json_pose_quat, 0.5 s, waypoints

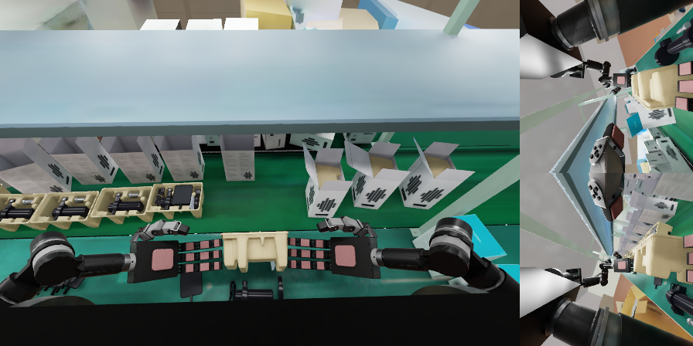R 365 -167 304, 84 54 0, -45 71 -54, 117, tips -38 84 166, 72 204 221, 74 227 192, 70 250 163. L 369 178 293, 84 -54 8, 42 74 53, 117, tips -34 -92 162, 59 -212 206, 58 -233 176, 55 -256 148. Base. Camera 114 -1 938, 61 -2 -79, -3 -100 1
{"right": {"position": [0.365, -0.167, 0.304], "rotation": [0.708, -0.382, 0.594, -0.001], "gripper": 0.117, "thumb": [-0.038, 0.084, 0.166], "index": [0.072, 0.204, 0.221], "middle": [0.074, 0.227, 0.192], "ring": [0.070, 0.250, 0.163]}, "left": {"position": [0.369, 0.178, 0.293], "rotation": [0.736, 0.363, 0.571, -0.004], "gripper": 0.117, "thumb": [-0.034, -0.092, 0.162], "index": [0.059, -0.212, 0.206], "middle": [0.058, -0.233, 0.176], "ring": [0.055, -0.256, 0.148]}, "base": [0.000, 0.000, 0.000]}

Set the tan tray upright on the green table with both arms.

{"right": {"position": [0.384, -0.182, 0.289], "rotation": [0.762, -0.379, 0.524, -0.035], "thumb": [-0.038, 0.084, 0.167], "index": [0.071, 0.204, 0.221], "middle": [0.073, 0.227, 0.192]}, "left": {"position": [0.390, 0.163, 0.279], "rotation": [0.788, 0.364, 0.496, 0.033], "thumb": [-0.033, -0.092, 0.163], "middle": [0.058, -0.234, 0.177]}}
